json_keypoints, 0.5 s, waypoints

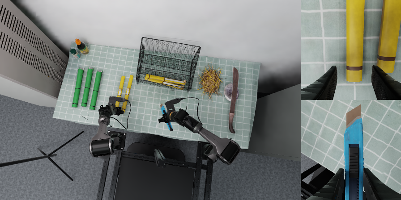R 169 -8 155, 6 25 -97, 44 -88 -20, 24. L 190 324 38, 18 -2 -98, -6 -100 1, 44. Camera 40 73 1308, 19 2 -98, 11 -99 0
{"right": {"points": [160.8, -37.9, 271.4, 158.8, 11.4, 159.8, 178.2, -26.9, 151.1]}, "left": {"points": [167.7, 326.2, 155.8, 187.6, 292.3, 38.0, 191.6, 356.0, 37.7]}}

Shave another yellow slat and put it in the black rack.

{"right": {"points": [160.8, -37.8, 271.4, 164.2, 1.1, 157.5, 173.0, -16.4, 153.5]}, "left": {"points": [168.0, 327.1, 131.3, 184.3, 293.3, 12.8, 188.9, 357.7, 12.7]}}
